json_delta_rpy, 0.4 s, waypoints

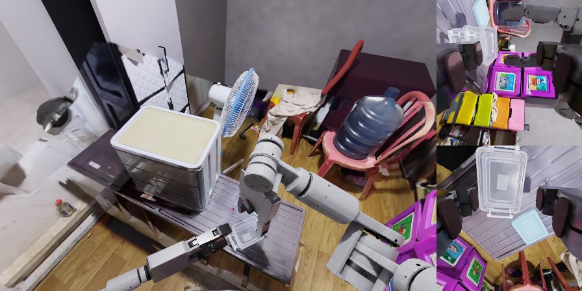R 417 -135 121, 1 -1 -100, 88 47 0, 101. L 355 -30 138, 44 -89 -12, 3 -12 99, 101. Base. Camera 62 1 942, 69 0 -73, -1 -100 0

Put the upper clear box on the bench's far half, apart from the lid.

{"right": {"position": {"x": -17.9, "y": 9.4, "z": 6.6}, "rotation": {"roll": 0.6, "pitch": -0.1, "yaw": -4.9}}, "left": {"position": {"x": 0.0, "y": -0.1, "z": 0.1}, "rotation": {"roll": 0.1, "pitch": 0.0, "yaw": 0.0}}, "base": {"forward": -0.1, "left": -0.1, "turn_left": 0.0}}
